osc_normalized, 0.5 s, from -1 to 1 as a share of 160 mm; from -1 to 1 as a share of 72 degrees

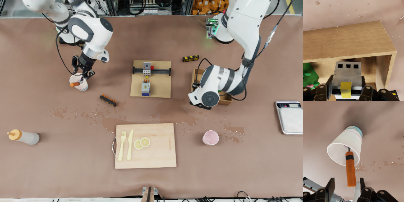R 396 -380 173, 33 -59 -73, 64 71 -29, 46. L 408 328 57, -54 19 -82, -32 -95 -1, 45. Camera 860 27 1056, -34 -1 -94, 0 100 -1

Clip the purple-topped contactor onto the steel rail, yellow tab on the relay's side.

[-0.001, 0.000, 0.000, 0.000, 0.000, 0.000, -0.07, -0.001, 0.003, 0.148, 0.000, 0.000, 0.000, 0.88]
